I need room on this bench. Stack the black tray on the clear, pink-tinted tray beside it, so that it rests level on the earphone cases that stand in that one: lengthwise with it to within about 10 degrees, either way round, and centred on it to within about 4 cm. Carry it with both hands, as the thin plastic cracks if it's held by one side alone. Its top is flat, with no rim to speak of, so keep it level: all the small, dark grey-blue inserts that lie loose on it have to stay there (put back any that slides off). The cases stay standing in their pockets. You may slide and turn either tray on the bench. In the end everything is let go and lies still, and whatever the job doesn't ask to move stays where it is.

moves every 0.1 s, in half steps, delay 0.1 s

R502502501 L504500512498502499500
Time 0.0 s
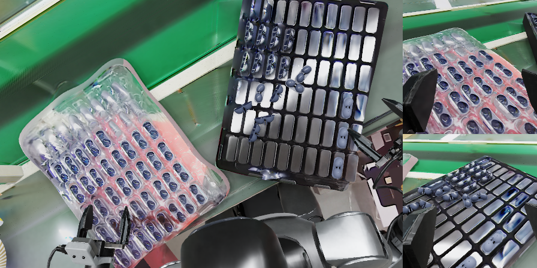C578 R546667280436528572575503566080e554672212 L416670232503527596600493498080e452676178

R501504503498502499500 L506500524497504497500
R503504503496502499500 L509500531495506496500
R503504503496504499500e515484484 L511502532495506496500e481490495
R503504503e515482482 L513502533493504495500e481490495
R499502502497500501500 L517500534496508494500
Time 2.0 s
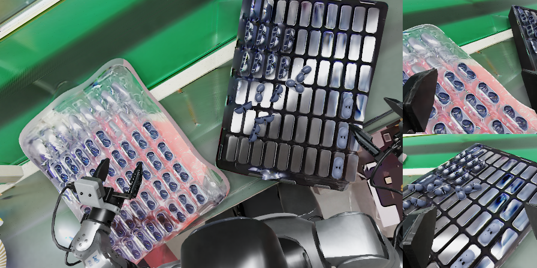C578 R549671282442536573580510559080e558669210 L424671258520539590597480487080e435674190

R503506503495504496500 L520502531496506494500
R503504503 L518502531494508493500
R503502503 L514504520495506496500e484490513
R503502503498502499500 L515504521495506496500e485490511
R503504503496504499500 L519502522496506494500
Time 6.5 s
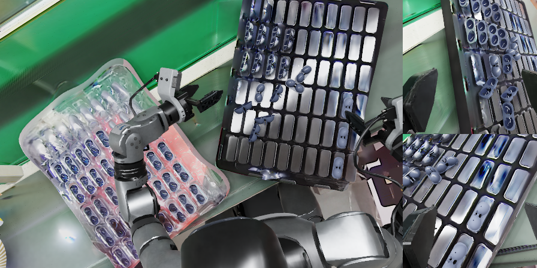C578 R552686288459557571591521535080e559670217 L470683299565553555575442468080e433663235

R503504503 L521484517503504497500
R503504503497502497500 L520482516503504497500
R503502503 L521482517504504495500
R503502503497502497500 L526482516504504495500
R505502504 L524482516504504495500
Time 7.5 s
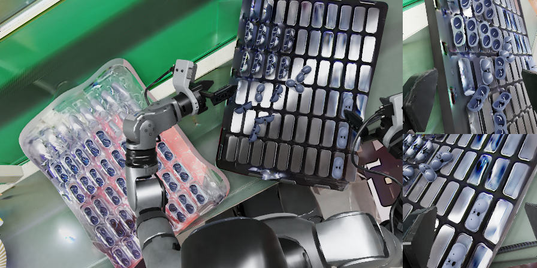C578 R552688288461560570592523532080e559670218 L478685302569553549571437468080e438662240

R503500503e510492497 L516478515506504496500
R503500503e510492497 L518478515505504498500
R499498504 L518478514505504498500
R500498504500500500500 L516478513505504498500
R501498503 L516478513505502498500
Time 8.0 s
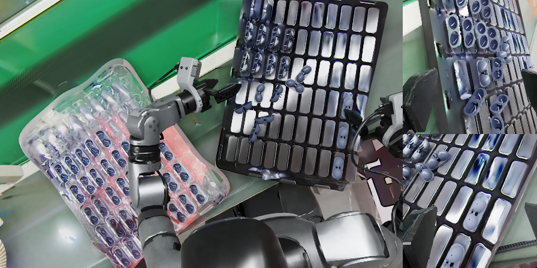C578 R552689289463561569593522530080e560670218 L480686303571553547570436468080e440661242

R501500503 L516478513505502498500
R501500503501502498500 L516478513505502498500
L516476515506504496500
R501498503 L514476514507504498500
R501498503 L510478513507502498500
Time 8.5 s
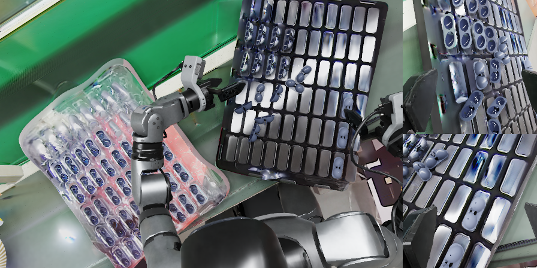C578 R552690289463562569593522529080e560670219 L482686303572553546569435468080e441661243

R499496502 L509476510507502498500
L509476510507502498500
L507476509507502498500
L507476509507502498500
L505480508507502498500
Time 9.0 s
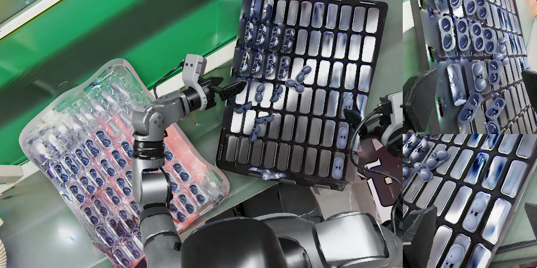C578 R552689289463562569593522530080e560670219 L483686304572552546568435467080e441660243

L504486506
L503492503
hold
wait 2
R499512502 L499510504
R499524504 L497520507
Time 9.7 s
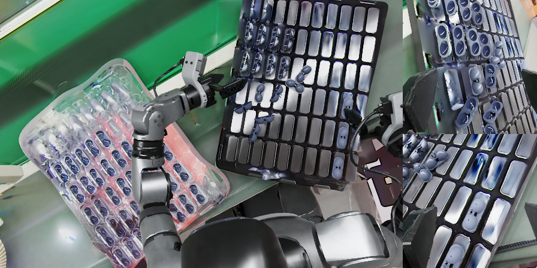C578 R552689289463562570593522529080e560670218 L483684305573550547568435464080e441660244

R500532506 L495528509
R501534503 L493534506
R500536500 L497536503
R500538500 L498538499
R500538500 L497542497
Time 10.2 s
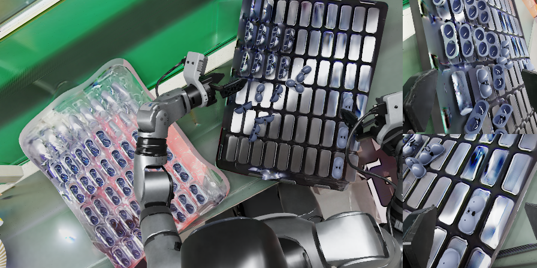C578 R552696290463561570593522529080e558671217 L483689306573550547567436464080e442660244

R501532498 L497538497
R499532497 L499538497
R496532499 L501540498
R494536500 L500542496
R494532500 L501538496
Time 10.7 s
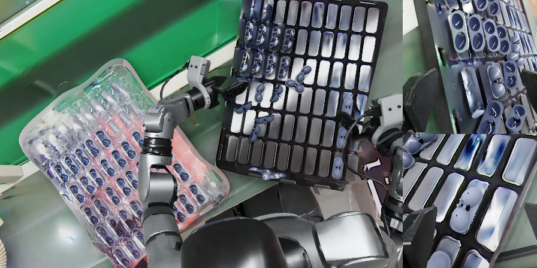C578 R551703290463561570593522529080e556673216 L484696306573550547567436464080e444662244

R494528500 L502536494
R494520500 L504528495
R491514501 L502524494
R492512499 L502516494
R490512498 L505514493
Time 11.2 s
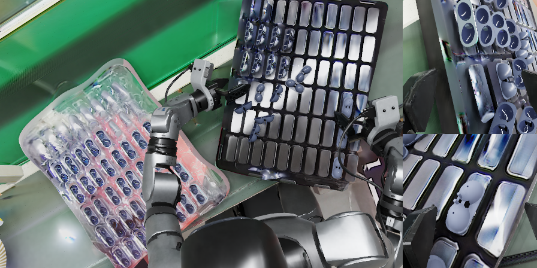C578 R551705290463561571593521530080e554673216 L485699306573550547567436463080e445663243

R484512498 L509512493
R479510498 L516510491
R475510497493500502500 L519508490
R474512496493498502500 L524508488
R476512495494498504500 L525506486493502495500
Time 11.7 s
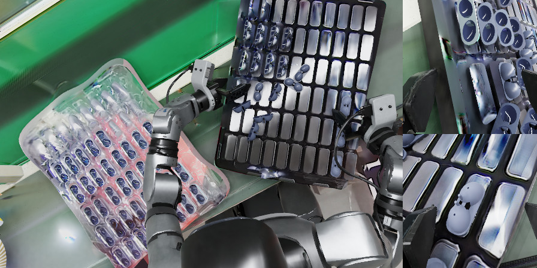C578 R550705292466561572594519528080e553674216 L484700307570552550571439465080e446664243

R477512493494496504500 L523504485494504493500
R479512492494496504500 L524504483493504491500
R479512492494494504500 L524504483495506492500
R479512492493494506500 L524504483495506492500
R479512492493494506500 L524504483495506492500
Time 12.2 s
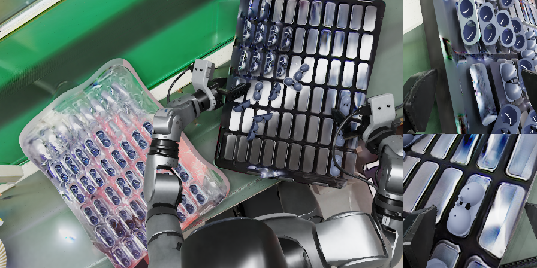C578 R549705292467561572594519527080e553674216 L484700307569552551572439465080e446664243

R479510492493494506500 L524502483495506492500
R480506490494494504500 L521502485494506493500
R482504491494496504500 L521498485494506493500
R481498493496494505500 L521496485495506492500
R481496493495494507500 L522494487495506492500
R481492493498494506500 L522490487495504492500
R479488494500494506500 L521488489497504492500
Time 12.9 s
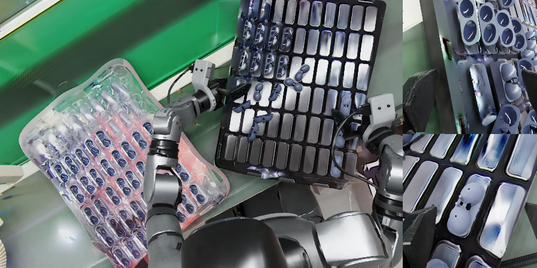C578 R550705291468563571595518526080e553674216 L485700306569553550571439466080e445664243

R478482496502494507500 L519484490498504493500
R477474500503492508500 L518480492498504493500
R475468503506492507500 L517474496501504492500
R474464505509490505500 L516466498501504492500
R474464505511490504500 L517462500502504490500
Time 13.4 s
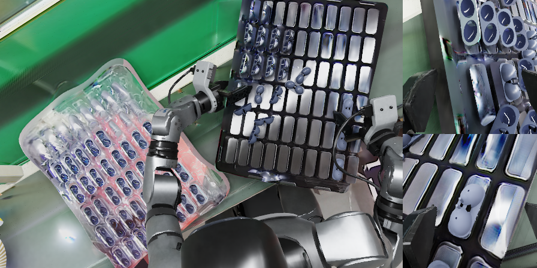C578 R550703290469564570595519524080e554674216 L485699305569555548572438468080e445664242

R476464506511490504500 L517458500502504490500
R476464506510490506500 L516456502504504491500
R474472505506490507500 L516462502505504493500
R476480506506490507500 L516470502505504493500
R476484506507490505500 L516476502505504491500
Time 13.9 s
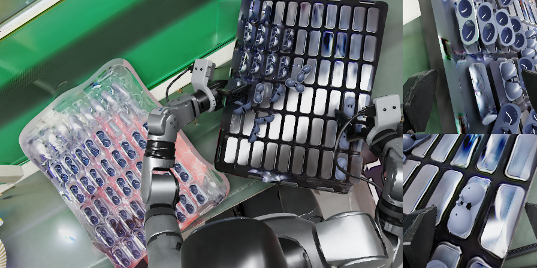C578 R550699290469563572595518525080e554674216 L485696305569555547572438468080e444664243

R476486506507490505500 L516476502505504491500
R476486506507490505500 L516476502505504491500
R476486506507490505500 L516478502504504491500
R477488504504490506500 L516480502504504491500
R480490503502492505500 L517484500503504493500
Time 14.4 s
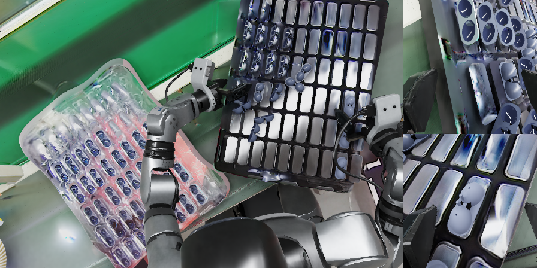C578 R550698290469561573595517526080e554673216 L485695305569554548572438467080e444663243

R480492501502494505500 L516488498501504492500
R480494501502494505500 L517490496500504494500
R482494502502494505500 L517490496500504494500
R482496502502494507500 L517492496500506494500
R482496502502494507500 L517492494500506494500
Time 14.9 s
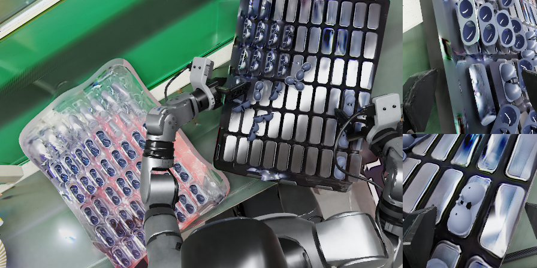C578 R550698290469561573595517526080e554673216 L485694306569553549571438468080e444663243

R482496502502494507500 L517494494500506494500
R483496500502494505500 L517494494500506496500
R483496500502494505500 L517494494500506496500
R482496502502494505500 L517494494500506496500
R483498500500494506500 L517496494500506496500
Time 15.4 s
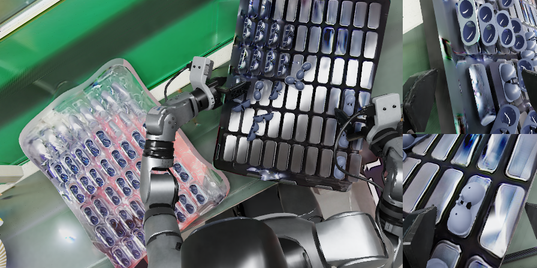C578 R550697291469561573595517527080e555673216 L485694306569553549571438467080e444663243

R483498500500494506500 L517496494500506496500
R483486500502494507500 L517484494500506496500
R483474500502494505500 L517472494500506496500
R482474502502494505500 L518472492500506496500
R480470503502494505500 L516466493500504496500
R480470503502494505500 L514464492500504496500
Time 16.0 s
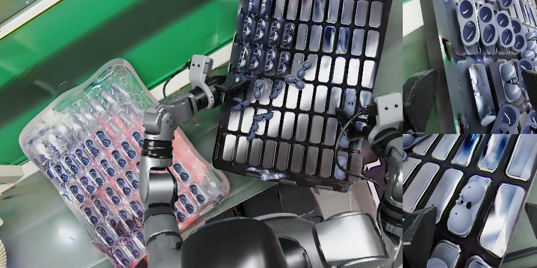C578 R549694290469561573595517526080e555673217 L484691306569553549572438468080e443662243

R480466501502492505500 L514460492500506494500
R477466504503492503500 L509460493500504494500
R473468504502492505500 L505462491500504494500
R468472505502492505500 L503464493500502494500
R466478506500490504500 L499468491498502493500
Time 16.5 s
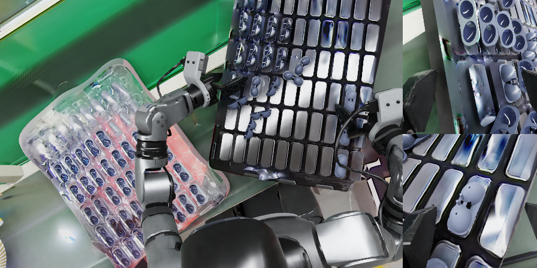C578 R548689292468560573595517528080e556673220 L483685306568553551572438469080e442661243

R461482506500488504500 L493472491498502493500
R457482507500488504500e506496524 L488474491500502494500
R459486506500490504500e507496520 L493476491
R457488505500488504500 L490480492500500496500
R455490506500488506500 L488482491
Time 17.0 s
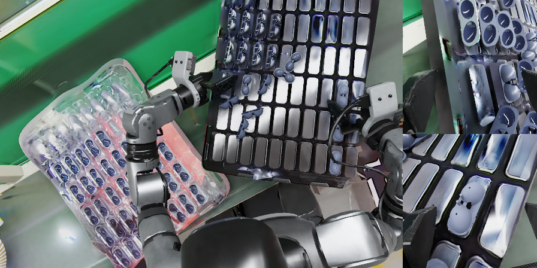C578 R542685294466559573594516531080e557673226 L477681306566553553573438472080e439660242

R452490507498486506500 L484484492500500494500
R450494507498486506500 L483488489500500494500
R453494505499486504500 L485486490500498494500
R461498502499490504500e503496514 L495488490498500493500
R459500501496490505500e503496514 L494490489498500493500
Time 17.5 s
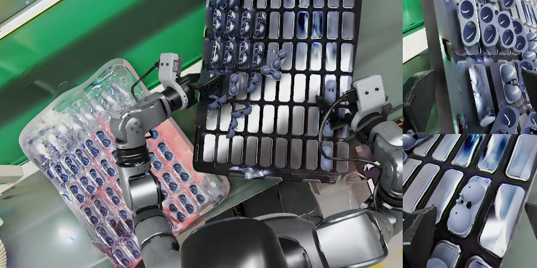C578 R536683296462559572592516535080e555674231 L470679306563554557575439475080e436659241

R454500502497488507500 L489492489498500493500
R448496506499486508500 L481494488500500494500
R448498506498486506500 L484496487500500494500
R449500504497486507500 L484494487500500494500
R450502502495486507500 L484494487498498493500e480494486
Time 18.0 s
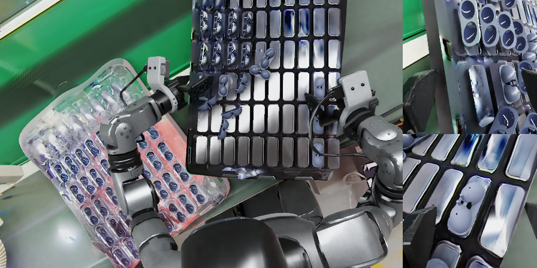C578 R530682298460559570591515539080e555674235 L464679305560553560576439479080e433659238

R454500502497486507500 L489492489498500493500e482492486
R454500502498488506500 L487496491500500494500
R454500502498488506500 L489498489500500494500
R448498501497486507500e495498519 L484496487500498494500
R449500499495486507500e497496518 L484496485498498493500
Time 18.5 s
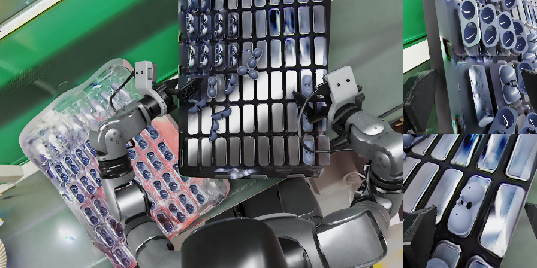C578 R524682300457559568589515544080e553674239 L457679303557554562577439483080e429658235

R446500501497486507500 L482492486500498494500
R444498500497486507500 L481492488500498494500
R446498501497486507500 L481494488501498492500
R454500497495488507500e503494514 L489494489501500492500
R455502495495486507500e509490510 L490494487501500492500
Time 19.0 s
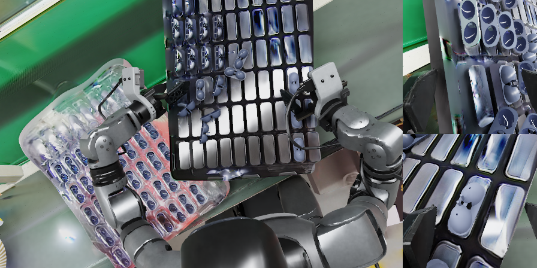C578 R517682301454559566587514547080e552674242 L450678301554554565578439487080e427658232

R448500495496486509500 L487492489501498492500
R444500495496486509500 L482492486502496494500
R445496498497486507500 L482490486503498493500
R446496496497486507500e501490520 L482492485502498494500
R446498494495486507500e508486518 L482492485501498492500
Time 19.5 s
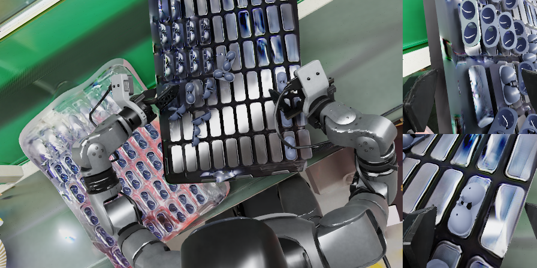C578 R511682302451560564585514551080e552673245 L444679299550554568579439491080e425658229

R445500494495484509500 L482492486501498492500
R455500493495488509500 L491490490503500493500
R457496494497488507500 L492492488503500493500
R453496493497488507500e498492516 L491492486501498492500e488494480
R447494492497486507500e497490520 L485490483503498493500e485490477
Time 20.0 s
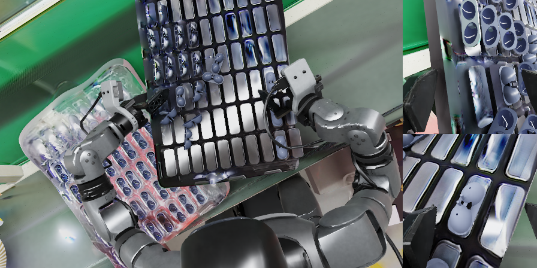C578 R504683303448560561582514556080e552670248 L438679297546554570579439495080e423657225

R445496492497486507500 L487492484503498493500
R447496492497486507500 L484496485501498492500
R449494493497486507500 L487494484501498492500
R449494493497488507500 L485492483502498490500
R458494492497490507500 L494492489504500491500
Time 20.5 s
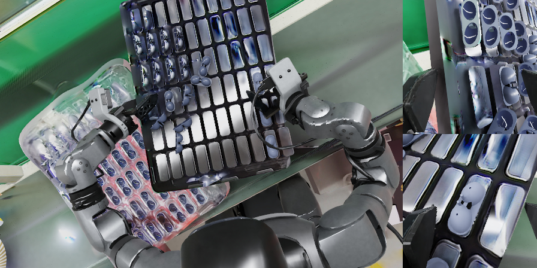C578 R497683303445561558579514560080e551669252 L431679294542555573579439500080e420656221

R456494492497488507500 L494488489504500491500
R454492491497488507500e487496516 L488490487503498493500
R447492488497486507500e485496518 L484490481503496493500
R445492487496486509500 L486490482504498491500
R447492488497486507500 L484486481505498491500
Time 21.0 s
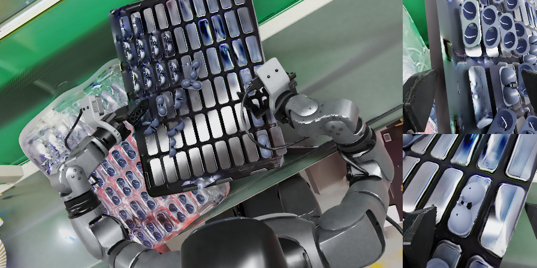C578 R492683302443561555576514563080e549669254 L427679291539555574579439504080e419655218

R447490488498486510500 L483486483505498491500
R445492487499486508500 L481488482505496493500
R445490487497486507500 L483488483505496493500
R443490487497486507500 L482488480505496493500
R446490484497486507500 L485486479505496493500
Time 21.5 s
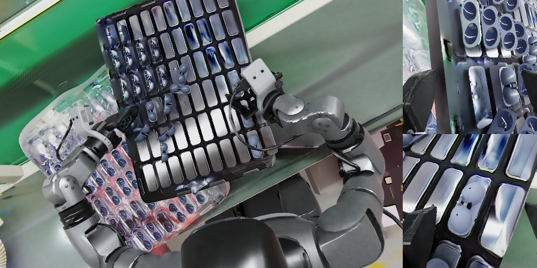C578 R486683302440561552573514567080e545669257 L421679287535554577578438508080e418655214

R447490482497486507500 L485486479505496493500
R446488484497486507500 L484484481505496493500
R444490483497484507500 L481484482505496493500
R444490483497484507500 L482484480505496493500
R455490483497486507500 L491486486505498493500
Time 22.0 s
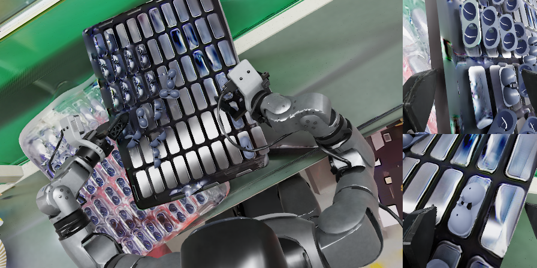C578 R478683301438561549569514571080e540669259 L414679282530555578578439513080e417654209

R456490481497488507500 L491486486507498494500
R452488479497486507500 L488484482507498494500
R446488479499486508500 L481484478507496494500
R444486478499484508500 L481482478506496496500
R445488477497484507500 L481484478506496496500
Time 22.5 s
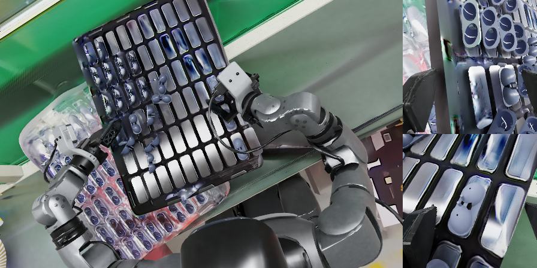C578 R473683300436561546566514573080e537668261 L410680278526554580577438516080e417653205

R445486477497484507500 L481484478504496495500
R445488475497484507500 L479482477506496496500
R453486478497486507500 L485484483506498496500
R454488476497486507500 L486484482506496496500
R450486474497486507500 L484484481506496496500
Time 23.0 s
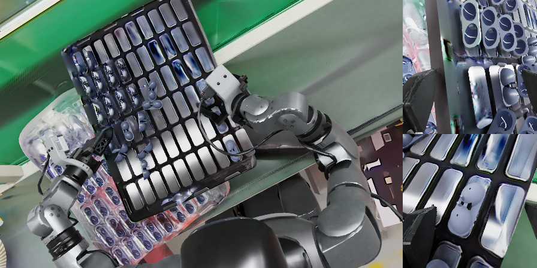C578 R468683298434561543563514576080e533668262 L406679274524553581576437519080e417652202

R445486470497484507500 L480484475503494497500
R444484472497484507500 L479482477505494498500
R443484469496484509500 L478482474505494498500
R445486470496484509500 L478480474505496498500
R443484469498484510500 L477478476505496498500
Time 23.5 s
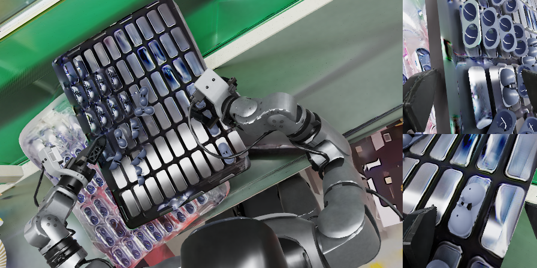C578 R462684296432562540559515579080e529667263 L401680268519554582574437524080e417651198

R451482472499486508500 L482482480505496498500
R449484470497486507500 L483484478504496500500
R449484465497484507500 L482484476504496500500
R447484465497484507500 L479482472504496500500
R445482464497484507500 L477482472504494501500
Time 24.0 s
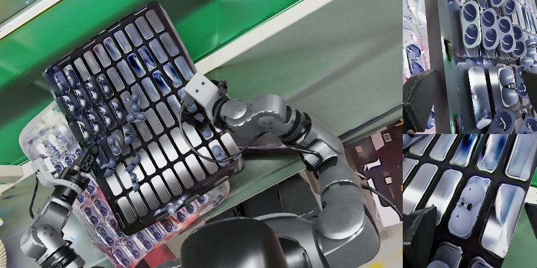C578 R457684294431562537556514581080e526667263 L397680263516552584572436527080e417650194

R445482464497484507500 L476480474504494501500
R445482464496484509500 L476482474502494501500
R445482464496484509500 L476480474502496501500
R450482463497484507500 L480482475501496503500
R450482463497484507500 L480484475
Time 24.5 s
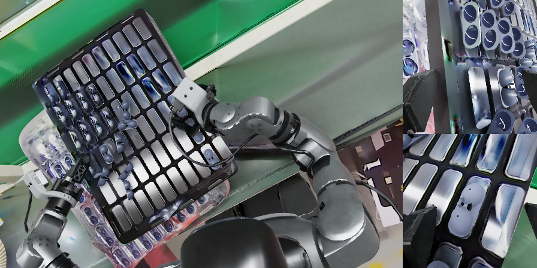C578 R451684291429562534553515584080e522666264 L393679258511552585570435530080e418648192

R451482462499484508500 L480484473501496503500
R449482459497484507500 L477484470501496503500
R449482459497484507500 L477482470501494503500
R449480461497484507500 L477482470501494503500
R449482459497484507500 L477482472503494503500
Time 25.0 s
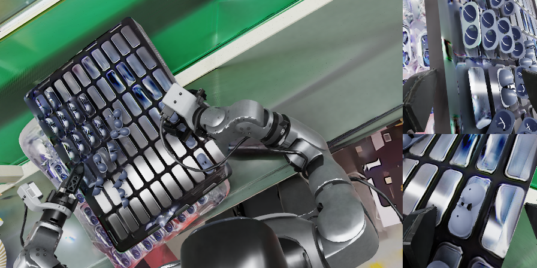C578 R445684288427562530548515586080e518665264 L389679251507552585568435534080e419647188

R449482459499484508500 L477484472
R456482464499486508500 L482484480501498503500
R457482462497486507500 L483486478499498504500
R456482459497486507500 L482486476499496504500
R452482458498486506500 L479486471499496504500
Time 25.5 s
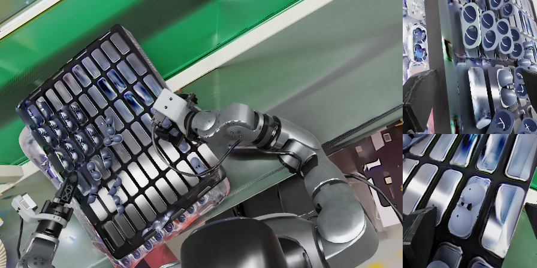C578 R441684285426562527545516588080e515664263 L386679246504551586566434536080e419647186

R452482458499484508500 L477486470
R453482456497484507500 L480486469499496504500
R455482457497484507500 L480486469498496506500
R453482454498486506500 L480488469498496506500
R455484457500486506500 L479488471499496504500
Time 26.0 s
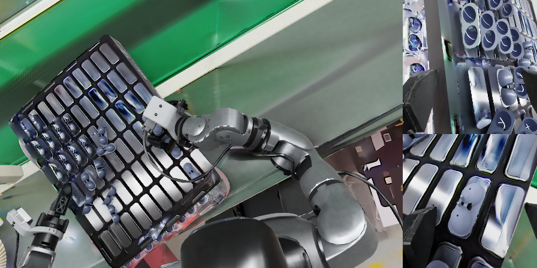C578 R435684281425561523540516590080e511663263 L382679240499551586565435539080e420646184

R455486455500486506500 L477490470
R455486457500486506500 L480490469499496504500
R462484460498486506500 L483492476e500494500
R464488460498488506500 L487494478496498505500
R465488463498488506500 L485494479
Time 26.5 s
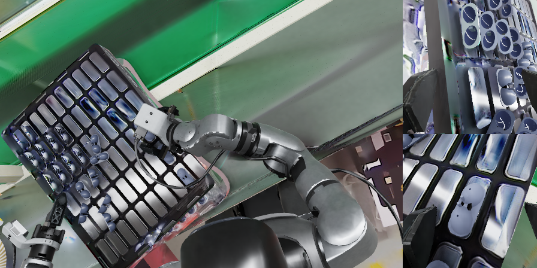C578 R431685277424562520537516591080e508662262 L379680234496550587563434541080e421646183

R464490460500488506500 L486496475
R467486464500488506500 L488496480495500502500
R471490465500488506500 L491500486494500504500
R472492468498490506500 L492502488494500504500
R474492468498490506500 L492504488494500504500
